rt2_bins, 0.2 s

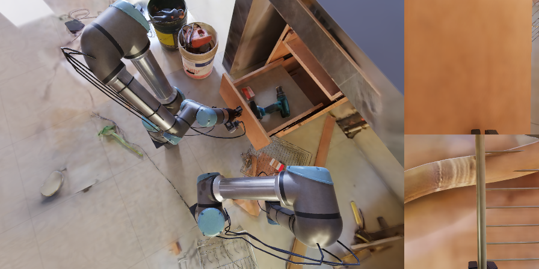R 440 -368 108, 0 0 -100, 85 53 0, 8. L 411 90 447, 71 -3 -71, -71 3 -71, 7. Camera 44 -105 1309, 15 22 -96, 85 -52 1

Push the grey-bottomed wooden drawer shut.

0 128 128 128 128 128 128 254 140 127 131 128 128 128 236
